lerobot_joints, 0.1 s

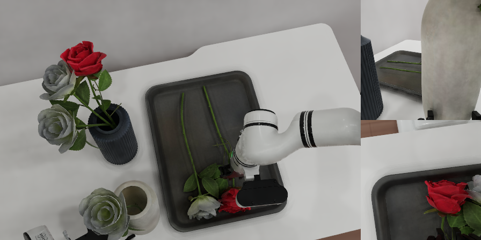R joints 66 86 -162 -83 -104 -60 79, 307 -148 72, 4 -1 -100, 11 99 0, 19. L joints -5 -83 146 60 12 53 -37, 248 141 98, 33 -85 -42, -93 -36 0, 60. Camera 97 39 1039, 37 -9 -93, -23 -97 0
{"right_j1.pos": 66.2, "right_j2.pos": 86.2, "right_j3.pos": -161.6, "right_j4.pos": -83.1, "right_j5.pos": -104.2, "right_j6.pos": -59.5, "right_j7.pos": 79.2, "right_grip.pos": 31, "left_j1.pos": -5.5, "left_j2.pos": -83.1, "left_j3.pos": 146.1, "left_j4.pos": 60.3, "left_j5.pos": 12.3, "left_j6.pos": 52.7, "left_j7.pos": -36.7, "left_grip.pos": 100}

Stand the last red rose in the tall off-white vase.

{"right_j1.pos": 63.3, "right_j2.pos": 88.0, "right_j3.pos": -158.7, "right_j4.pos": -81.7, "right_j5.pos": -107.2, "right_j6.pos": -61.5, "right_j7.pos": 77.8, "right_grip.pos": 30, "left_j1.pos": -5.5, "left_j2.pos": -83.1, "left_j3.pos": 146.1, "left_j4.pos": 60.3, "left_j5.pos": 12.3, "left_j6.pos": 52.7, "left_j7.pos": -36.7, "left_grip.pos": 100}
